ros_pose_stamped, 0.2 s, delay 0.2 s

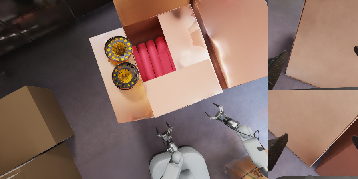R 513 -346 498, 73 44 -53, 63 -72 29, 100. L 469 86 455, 89 14 -43, 33 -86 38, 100. Camera 723 268 1794, 8 -2 -100, -24 -97 0
right_pose: {position: {x: 0.5133, y: -0.3461, z: 0.4980}, orientation: {x: -0.790, y: -0.373, z: -0.485, w: 0.047}}
right_gripper: {position: 0.0998}
left_pose: {position: {x: 0.4689, y: 0.0857, z: 0.4552}, orientation: {x: 0.809, y: 0.250, z: 0.526, w: 0.075}}
left_gripper: {position: 0.0998}

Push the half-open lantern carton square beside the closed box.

finished: true
